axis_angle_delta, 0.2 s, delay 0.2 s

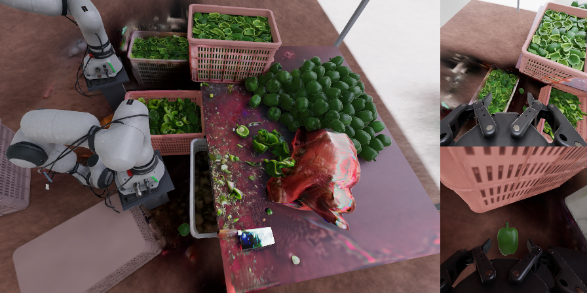R -66 -192 48, 47 4 -88, 60 -74 29, 89. L 348 446 747, 48 0 -88, 0 -100 -1, 89. Camera 68 -814 1302, 29 38 -88, 88 -46 9

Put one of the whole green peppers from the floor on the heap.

right position: 0.6 0.4 -2.0; rotation: 0.96 -0.19 -0.18 1.2
